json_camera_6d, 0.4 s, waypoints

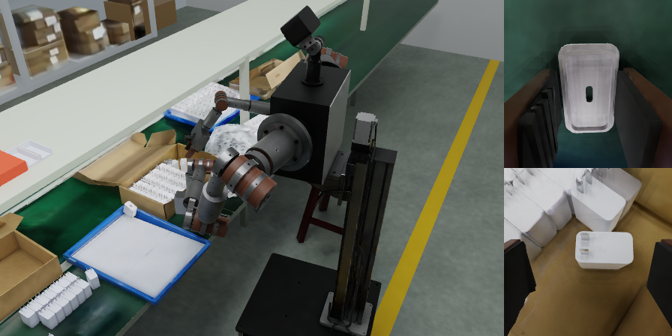R -294 -76 2167, -57 71 40, -13 -57 81, 58. L -231 226 1915, -1 83 56, 99 7 -8, 26. Base. Camera 1286, 0 -83 -56
{"right": {"position": [-0.294, -0.076, 2.167], "rotation": [-0.810, -0.412, -0.417, -0.131, -0.566, 0.814], "gripper": 0.058}, "left": {"position": [-0.231, 0.226, 1.915], "rotation": [0.104, -0.560, 0.822, 0.995, 0.065, -0.081], "gripper": 0.026}, "base": [0.000, 0.000, 0.000]}

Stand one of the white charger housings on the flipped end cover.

{"right": {"position": [-0.309, -0.056, 2.175], "rotation": [-0.812, -0.423, -0.402, -0.107, -0.569, 0.815], "gripper": 0.044}, "left": {"position": [-0.232, 0.226, 1.915], "rotation": [0.094, -0.561, 0.822, 0.996, 0.061, -0.072], "gripper": 0.042}, "base": [0.000, 0.000, 0.000]}
